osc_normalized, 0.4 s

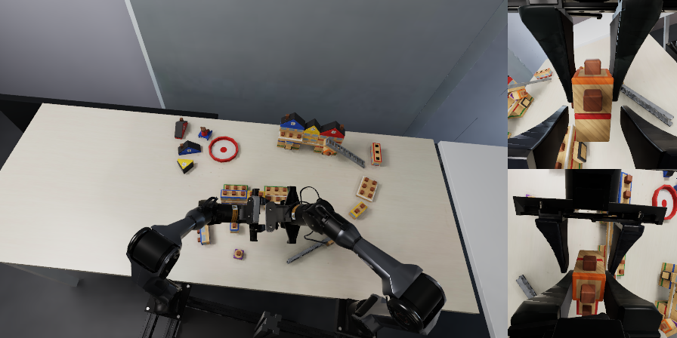R 242 -27 195, 31 36 -88, 93 7 36, 31. L 250 -8 165, 18 -93 -31, -93 -7 -36, 57. Camera -120 43 1056, 51 3 -86, 10 -99 3

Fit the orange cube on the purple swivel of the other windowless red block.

[0.000, 0.000, 0.000, 0.000, 0.000, 0.000, 0.59, 0.001, 0.000, -0.001, 0.000, 0.000, 0.000, -0.14]
